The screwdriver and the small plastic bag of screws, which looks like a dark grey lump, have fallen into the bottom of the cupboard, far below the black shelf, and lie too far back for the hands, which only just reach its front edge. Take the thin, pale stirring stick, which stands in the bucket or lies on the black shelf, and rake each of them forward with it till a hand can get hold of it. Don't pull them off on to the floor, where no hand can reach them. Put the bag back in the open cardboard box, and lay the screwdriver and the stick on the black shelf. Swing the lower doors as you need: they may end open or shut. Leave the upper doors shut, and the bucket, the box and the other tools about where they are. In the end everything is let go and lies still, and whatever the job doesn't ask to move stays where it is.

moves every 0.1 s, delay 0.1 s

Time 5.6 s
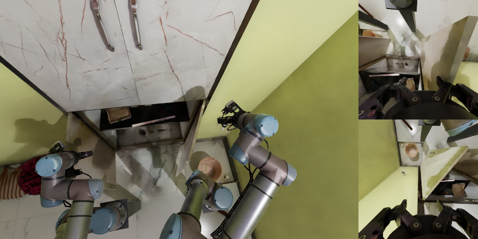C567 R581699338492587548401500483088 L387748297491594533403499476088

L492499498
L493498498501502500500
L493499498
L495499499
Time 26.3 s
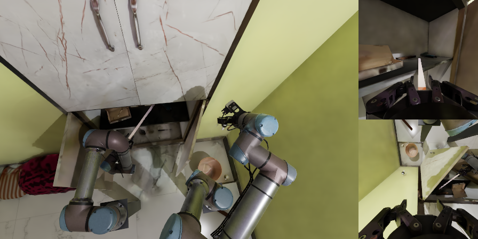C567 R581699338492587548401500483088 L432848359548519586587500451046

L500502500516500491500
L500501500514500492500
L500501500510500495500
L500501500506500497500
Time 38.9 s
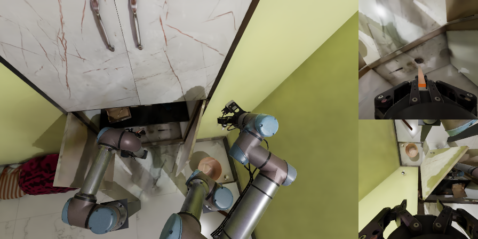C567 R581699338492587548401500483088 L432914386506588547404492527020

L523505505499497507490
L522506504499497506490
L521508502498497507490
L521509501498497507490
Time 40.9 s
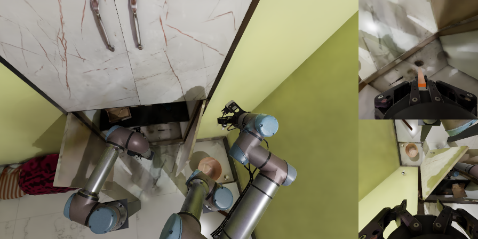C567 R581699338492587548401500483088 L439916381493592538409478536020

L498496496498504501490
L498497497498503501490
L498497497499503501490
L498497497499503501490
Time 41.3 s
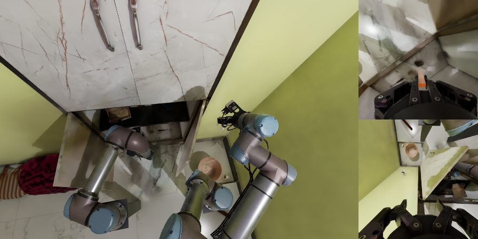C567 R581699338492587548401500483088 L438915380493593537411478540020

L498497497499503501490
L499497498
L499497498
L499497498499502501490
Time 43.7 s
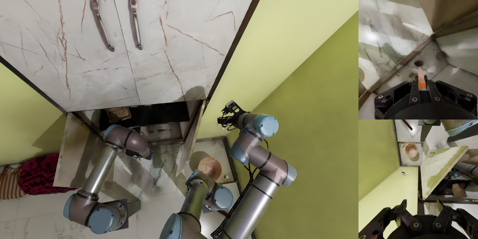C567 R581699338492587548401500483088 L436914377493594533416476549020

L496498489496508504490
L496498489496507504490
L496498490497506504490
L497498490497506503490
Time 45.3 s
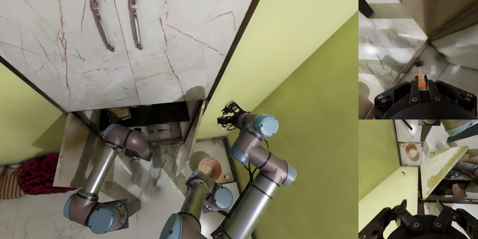C567 R581699338492587548401500483088 L434912370489596527427474563020

L500500496499502501490
L500499496499503501490
L500499496499503502490
L500499496499503502490
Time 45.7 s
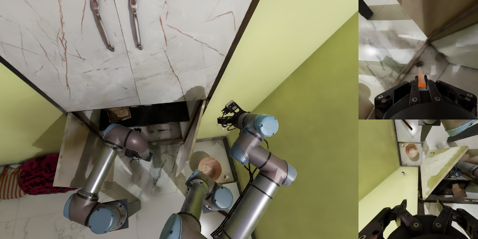C567 R581699338492587548401500483088 L434912369489596526428474565020

L499500496499503502490
L499500497
L500500498
hold
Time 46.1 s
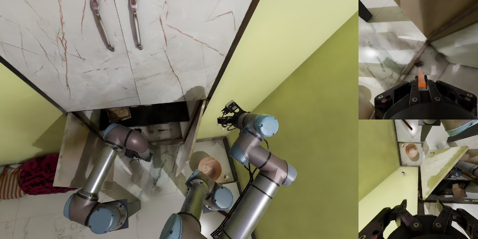C567 R581699338492587548401500483088 L434912369489596526430474566020

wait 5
L497499497499501500490
L495499494498502500490
L493498491497503501490
L491498489496503501490
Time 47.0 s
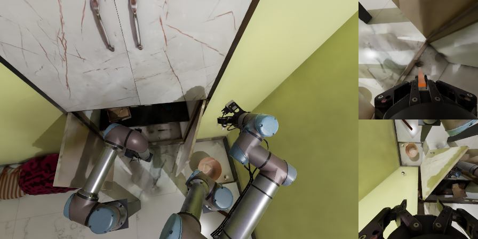C567 R581699338492587548401500483088 L433912368488596525431474567020

L491498488496503501490
L491498488496503500490
L491498488496502500490
L491498489497501499490
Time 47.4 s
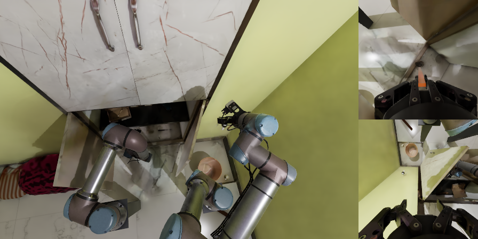C567 R581699338492587548401500483088 L431911365488597522433475570020

L492498490
L492498491
L492499492498499499490
L493499493
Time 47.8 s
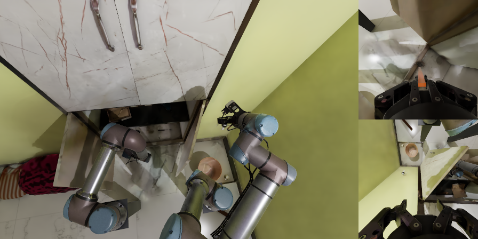C567 R581699338492587548401500483088 L429911362488597521434477571020

L493499493
L494499493499499498490
L494499494
L494499495
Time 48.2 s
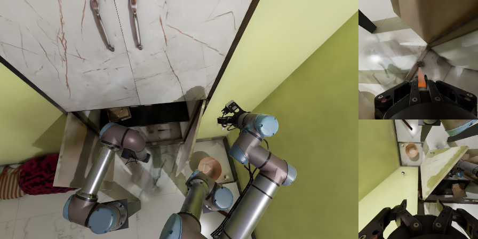C567 R581699338492587548401500483088 L428911361489597519433478571020

L495499496499500499490
L495499496
L495499497
L496499497498501500490
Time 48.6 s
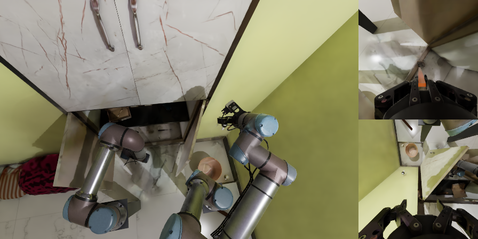C567 R581699338492587548401500483088 L426910360490598519433479571020

L496499497
L497499498
L497500498
L497500498
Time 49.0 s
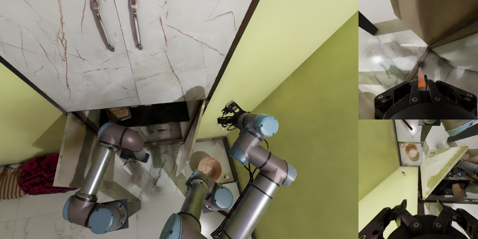C567 R581699338492587548401500483088 L426910359490598518433480572020

L497500497
L496500497499500499490
L496499497
L496499498
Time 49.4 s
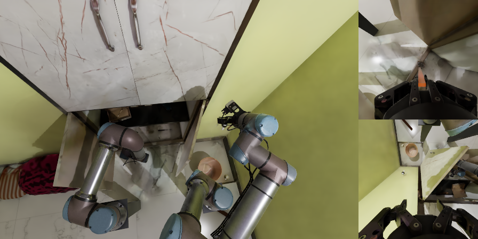C567 R581699338492587548401500483088 L425910359490598517434480572020

L496499497499501499490
L497499497
L497500498
L498500499
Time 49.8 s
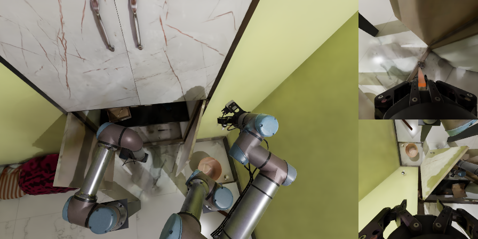C567 R581699338492587548401500483088 L424910358491598517434481573020

hold
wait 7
L503500501501497500490
L505501502503495499490
L505501504505490498490
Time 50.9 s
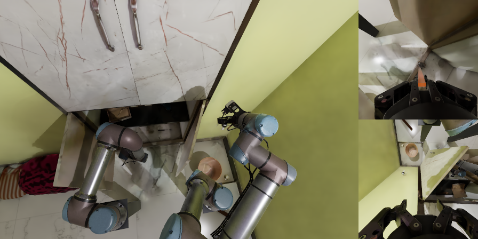C567 R581699338492587548401500483088 L424910358491598516433482572020

L505503505507486498490
L500505505507482496490
L497506506508479495490
L491506507508476493490
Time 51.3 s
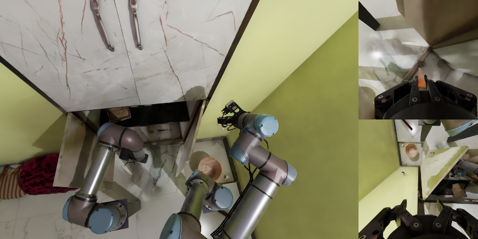C567 R581699338492587548401500483088 L425910360491597521424480562020

L485506507507474492490
L486505505505479494490
L484504505504480493490
L482504504503482493490
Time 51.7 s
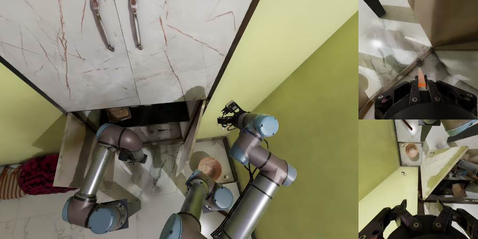C567 R581699338492587548401500483088 L422911362493597525413482545020

L480503504502481492490
L484503503501486493490
L483502502500486493490
L483502502499488493490
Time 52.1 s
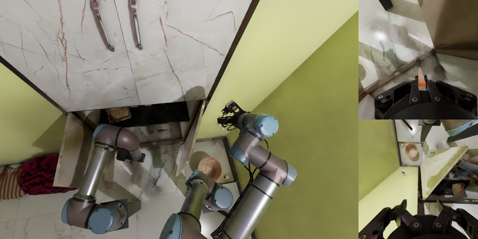C567 R581699338492587548401500483088 L418911363495597526407486534020

L483502501498488493490
L483501502498489493490
L487500502498491495490
L488499503499492495490
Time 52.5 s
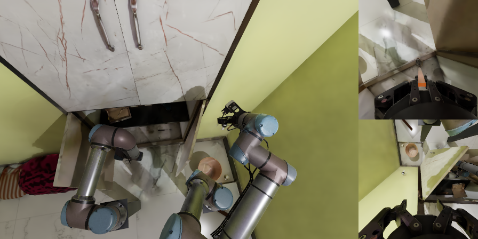C567 R581699338492587548401500483088 L414912363498597524403492523020

L489499502499492495490
L489499502499493495490
L491499501499494496490
L493499499498496497490
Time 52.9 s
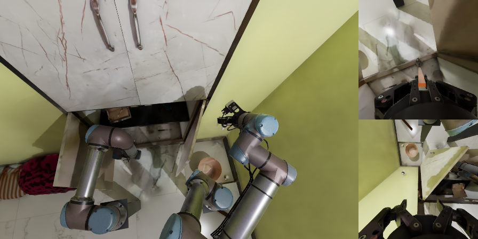C567 R581699338492587548401500483088 L411912364500597523402496518020

L494499496498498498490
L496499495
L498499494
L501500494499499500490
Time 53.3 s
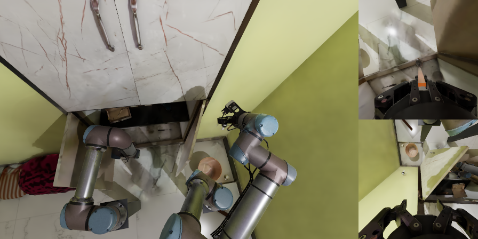C567 R581699338492587548401500483088 L410911363502598522401498516020

L502500494
L503500494
L504500495
L504500495500499501490
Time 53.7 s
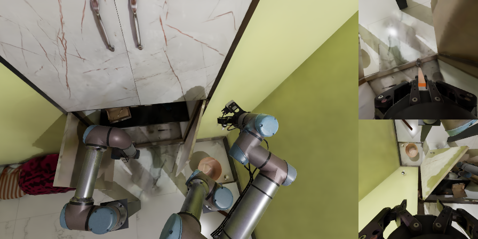C567 R581699338492587548401500483088 L410911362502598521401499515020

L503500496
L503499496499498501490
L503499496
L503499496499497500490
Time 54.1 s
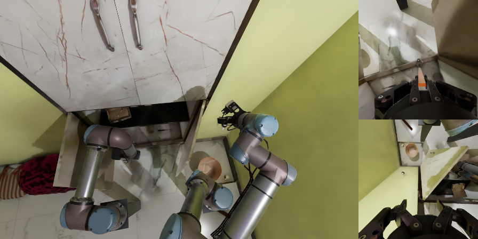C567 R581699338492587548401500483088 L411911361501598521401498514020

L503499496499497500490
L503500496499497500490
L502500496
L502500496499497500490
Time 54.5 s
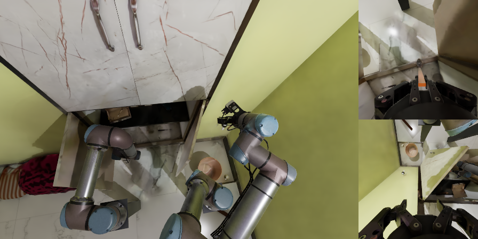C567 R581699338492587548401500483088 L411911360501598520401498512020

L502499496499497500490
L502499496498496500490
L502499496498496500490
L502499497498497500490
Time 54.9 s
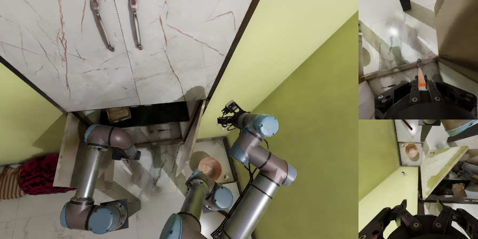C567 R581699338492587548401500483088 L412911359500598519400499509020

L501500498
hold
hold
hold
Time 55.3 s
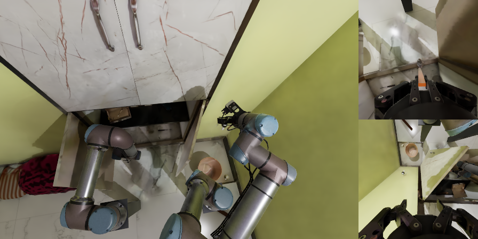C567 R581699338492587548401500483088 L412911359500598518400499507020

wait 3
L502500499
L504500499500499501490
L504500499
L503500499
L504498498502500501490
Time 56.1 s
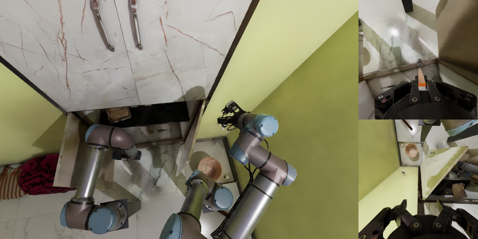C567 R581699338492587548401500483088 L413911359499598518400498507020

L505497496504500501490
L506492493505500502490
L506489490506499502490
L505490490505499502490
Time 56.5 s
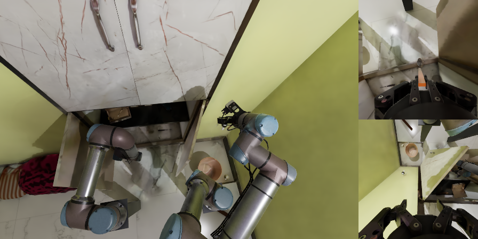C567 R581699338492587548401500483088 L414910358498598520400497506020

L505488490505499501490
L505485490505500501490
L504487492504500501490
L504487491504500501490
